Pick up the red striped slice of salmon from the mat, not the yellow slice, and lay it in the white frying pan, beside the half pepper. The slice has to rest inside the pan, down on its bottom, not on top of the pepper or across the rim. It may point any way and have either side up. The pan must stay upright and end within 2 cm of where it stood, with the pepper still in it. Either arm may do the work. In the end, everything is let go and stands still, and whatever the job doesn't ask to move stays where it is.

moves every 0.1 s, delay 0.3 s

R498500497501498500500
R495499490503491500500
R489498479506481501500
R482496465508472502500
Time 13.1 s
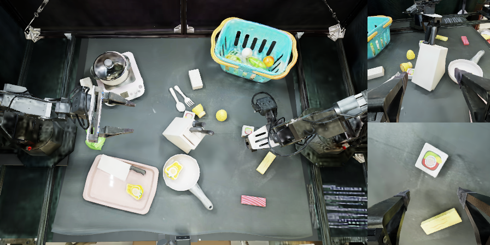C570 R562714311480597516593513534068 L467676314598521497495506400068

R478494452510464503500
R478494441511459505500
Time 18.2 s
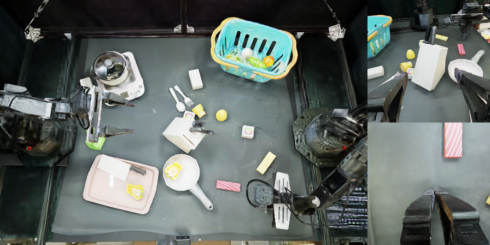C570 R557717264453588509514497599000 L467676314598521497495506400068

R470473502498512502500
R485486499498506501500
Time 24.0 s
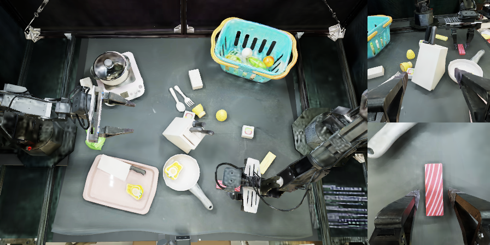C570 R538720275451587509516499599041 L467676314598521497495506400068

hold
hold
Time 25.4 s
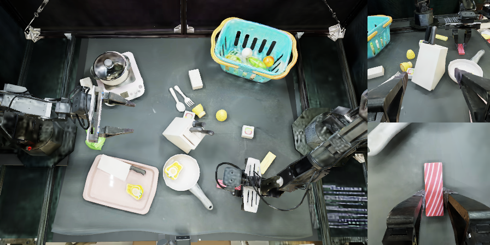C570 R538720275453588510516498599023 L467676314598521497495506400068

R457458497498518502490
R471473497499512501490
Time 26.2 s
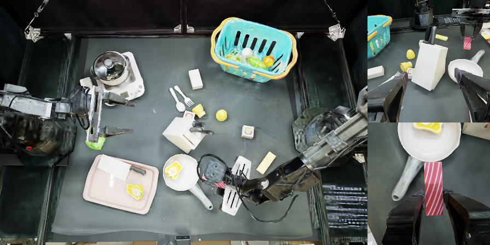C570 R525703276456587520537498593023 L467676314598521497495506400068

R498497498
R499498499
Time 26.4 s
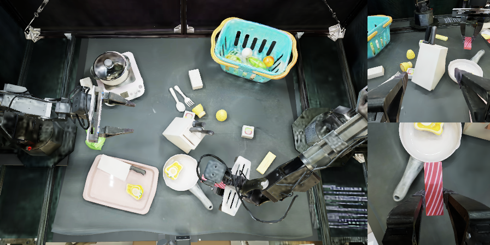C570 R524703275455587519537498593023 L467676314598521497495506400068

hold
hold
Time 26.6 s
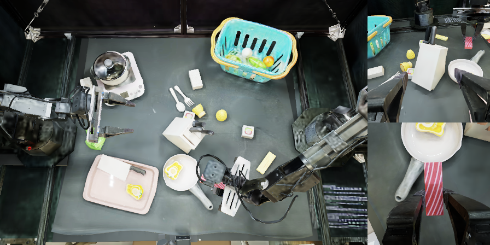C570 R524702275455587519537499593023 L467676314598521497495506400068

R497498500500502500490
R492497500499508500490
R486498500498516500490
R481499501498526500490
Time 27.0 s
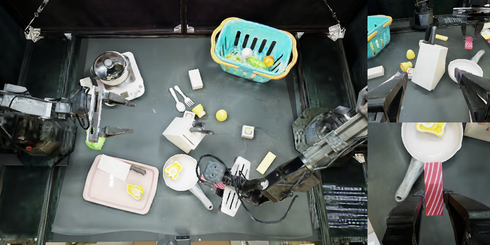C570 R524702275454587519537499593023 L467676314598521497495506400068

R476499502497533500490
R474500503497538500490
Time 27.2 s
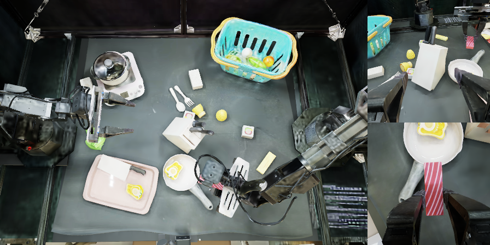C570 R522701274455587520542500591023 L467676314598521497495506400068

R474500503497542501490
R476501502498544502490
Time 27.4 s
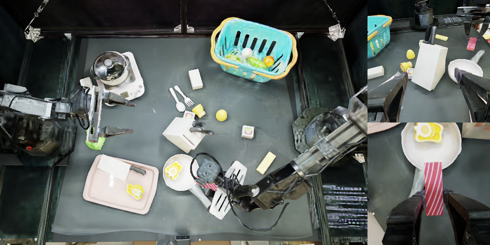C570 R519700274459587526556502583023 L467676314598521497495506400068

R479503502499544502490
R483505502500543502490
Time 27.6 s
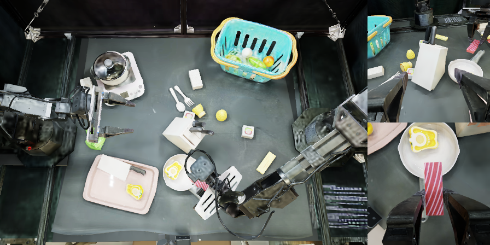C570 R514700274465588533574504567023 L467676314598521497495506400068

R488505502500541502490
R491504502501536502490
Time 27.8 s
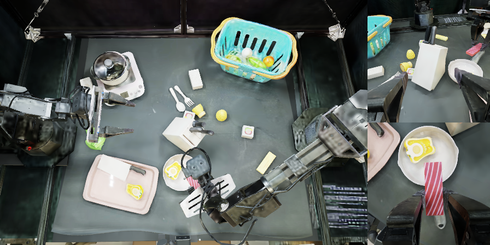C570 R510701274474588540590507544023 L467676314598521497495506400068

R495504502502530501490
R497502502502524501490
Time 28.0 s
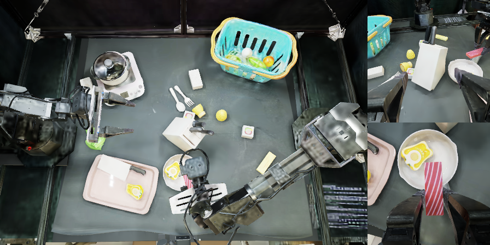C570 R507702273484588545598508519023 L467676314598521497495506400068

R500501502502515501490
R501500501501508500490
